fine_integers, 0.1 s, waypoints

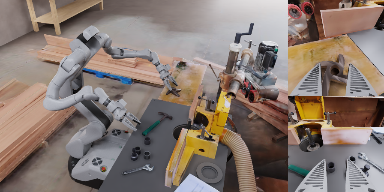R 462 -263 161, 83 -1 -56, -2 -100 0, 61. L 533 461 56, 70 -25 -67, -34 -94 0, 83. Camera 955 -1459 1288, -29 77 -56, 94 35 0
46162,-26311,16056,27650,-261,14756,6103,53262,46088,5562,27139,-4684,12003,8349

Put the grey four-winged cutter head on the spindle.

46209,-26375,15984,27722,-54,14641,6220,53652,46073,4558,27159,-4661,12115,8478
